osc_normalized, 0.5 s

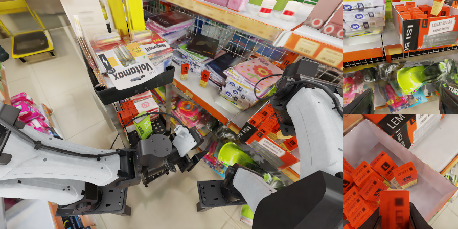R 146 -430 183, 4 -71 -70, -97 13 -19, 20. L 122 -119 130, 43 -87 -25, -90 -44 -1, 65. Camera -83 -7 546, 62 -6 -78, -5 -100 3

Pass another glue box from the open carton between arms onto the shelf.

[0.085, 0.145, 0.136, -0.042, 0.057, 0.563, 0.69, 0.000, 0.000, 0.000, 0.000, 0.000, 0.000, -0.34]
